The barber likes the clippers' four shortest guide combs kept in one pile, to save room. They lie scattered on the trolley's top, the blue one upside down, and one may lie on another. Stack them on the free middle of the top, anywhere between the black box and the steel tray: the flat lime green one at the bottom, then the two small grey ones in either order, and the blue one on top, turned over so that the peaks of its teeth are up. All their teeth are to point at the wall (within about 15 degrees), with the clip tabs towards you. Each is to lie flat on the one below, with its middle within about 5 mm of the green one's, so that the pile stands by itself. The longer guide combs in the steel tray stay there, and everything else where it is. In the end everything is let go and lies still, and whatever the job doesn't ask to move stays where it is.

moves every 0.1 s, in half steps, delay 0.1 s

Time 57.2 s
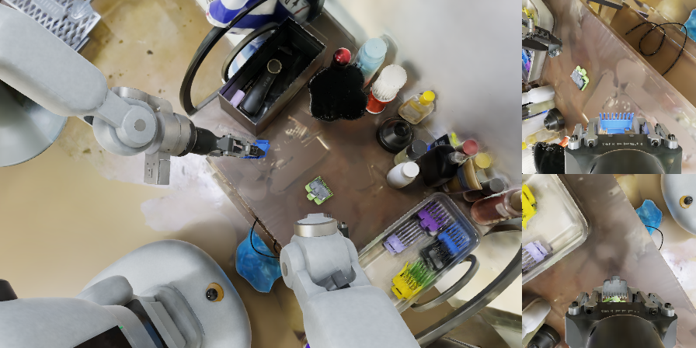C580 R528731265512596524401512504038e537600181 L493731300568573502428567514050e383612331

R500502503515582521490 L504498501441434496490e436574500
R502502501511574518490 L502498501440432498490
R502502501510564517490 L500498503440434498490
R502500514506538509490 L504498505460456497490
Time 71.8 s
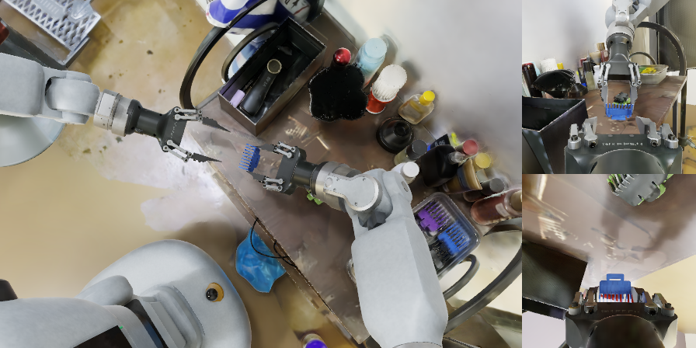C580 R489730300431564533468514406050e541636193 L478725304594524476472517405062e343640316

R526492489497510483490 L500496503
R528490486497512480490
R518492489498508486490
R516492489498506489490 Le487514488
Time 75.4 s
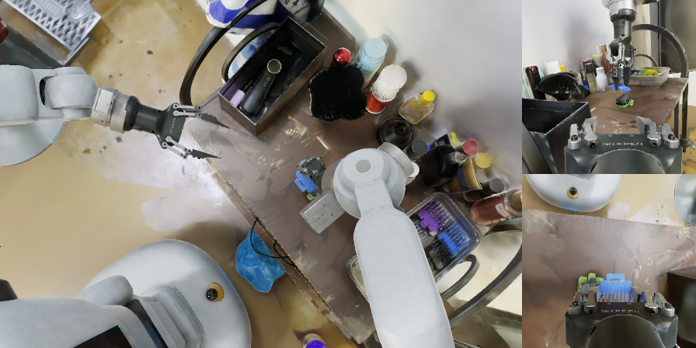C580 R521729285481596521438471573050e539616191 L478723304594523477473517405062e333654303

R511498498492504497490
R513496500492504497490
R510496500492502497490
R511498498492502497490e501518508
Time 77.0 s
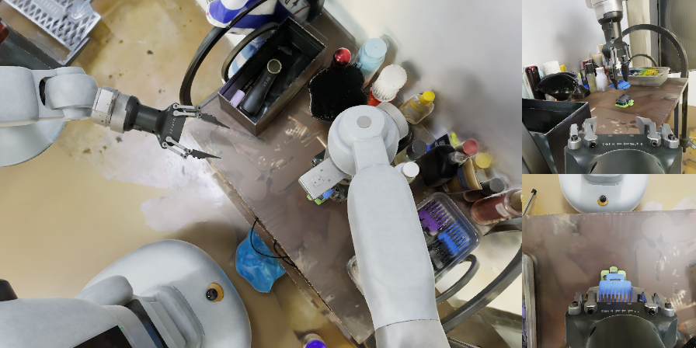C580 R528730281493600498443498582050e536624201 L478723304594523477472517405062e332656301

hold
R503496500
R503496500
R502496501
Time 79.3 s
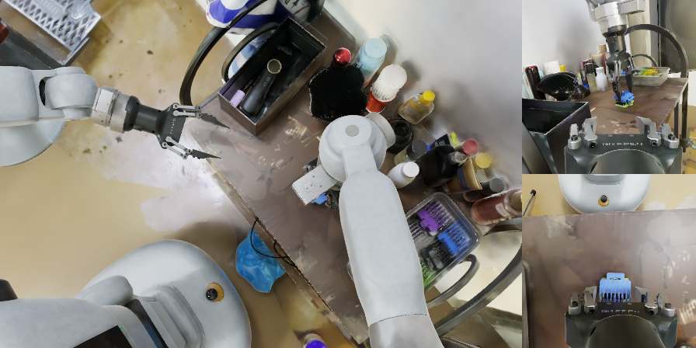C580 R526738280493600498444498583059e536629202 L478723304594523477472517405062e332656301

R502468501
R504444505
R505428506
R505450506
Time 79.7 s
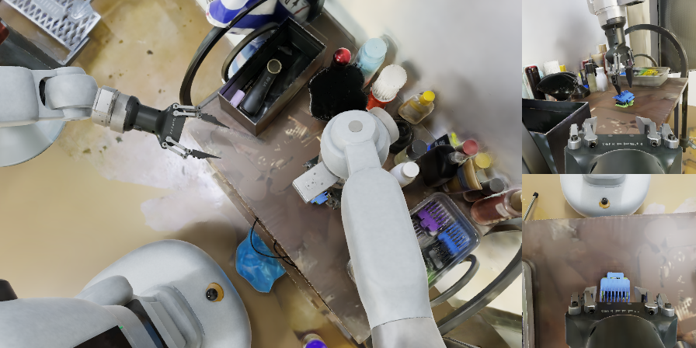C580 R526732280493600497444499583059e536626201 L478723304594523477472517405062e332656301

R505480504
hold
hold
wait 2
R482460477500500500540
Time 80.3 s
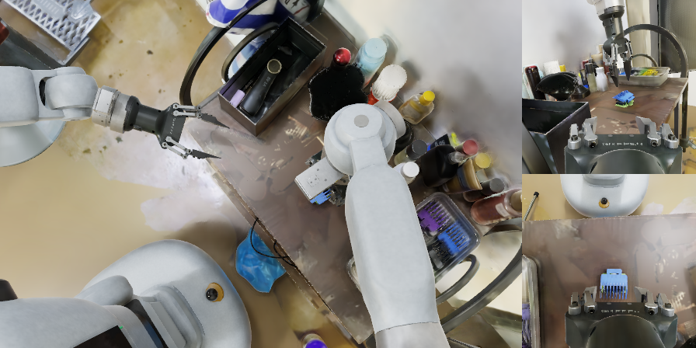C580 R527727280493600498444498583059e537622199 L478723304594523477472517405062e332656301

R466422455500500500540
R456406445501498498532
R449414438501498498513e496408445
R467452461e494436468
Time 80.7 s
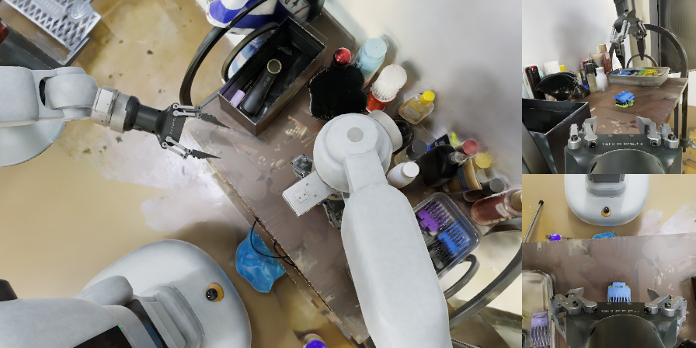C580 R520714271493600497444498583100e538614193 L478723304594523477472517405062e332656301

R498484486
R502502497
hold
hold
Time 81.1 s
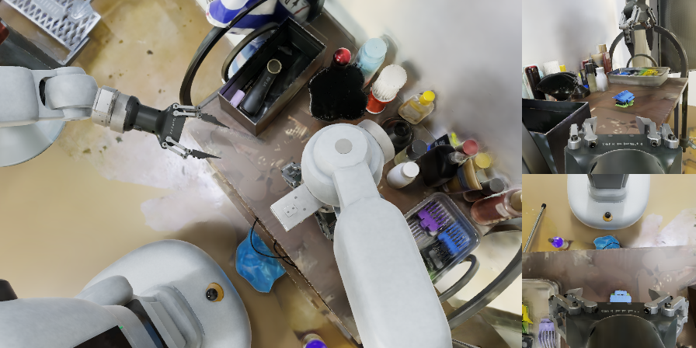C580 R517709267493600497443499582101e537607189 L478723304594523477472517405062e332656301

hold
hold
hold
hold
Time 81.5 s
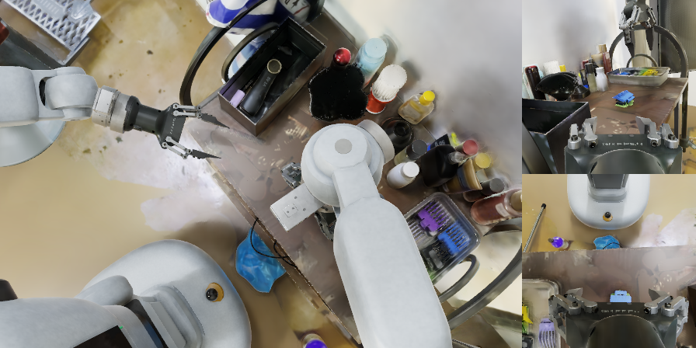C580 R517709268494600497443499582101e537607189 L478723304594523477472517405062e332656301

hold
hold
hold
hold
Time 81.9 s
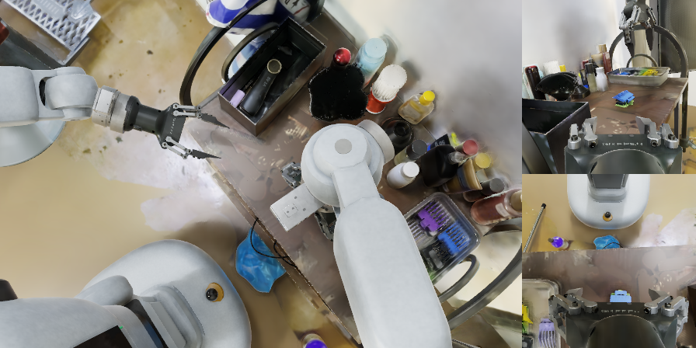C580 R517710268494600497443499582101e537607189 L478723304594524477472517405062e332656301

hold
hold
hold
hold
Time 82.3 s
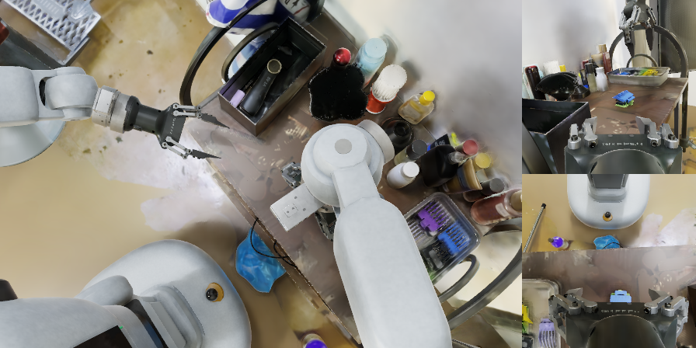C580 R517710268494600497443499582101e537607189 L478723304594524477472517405062e332656301

done
